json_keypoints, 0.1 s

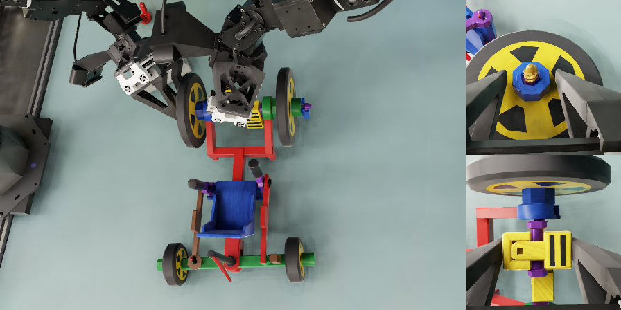R 75 11 108, -7 49 -87, 100 3 -7, 50. L 80 92 86, -61 -49 -63, 70 5 -71, 38. Camera -244 -205 707, 34 29 -89, 10 -96 -27
{"right": {"points": [84.2, -47.4, 212.3, 40.3, 10.5, 110.5, 110.6, 12.3, 105.6]}, "left": {"points": [152.8, 150.5, 160.9, 100.2, 93.4, 65.0, 59.9, 90.6, 106.1]}}

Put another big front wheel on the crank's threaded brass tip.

{"right": {"points": [84.2, -47.4, 212.3, 46.1, 10.6, 110.1, 104.8, 12.1, 106.0]}, "left": {"points": [159.0, 154.8, 166.8, 106.6, 97.5, 70.8, 66.0, 94.7, 112.1]}}
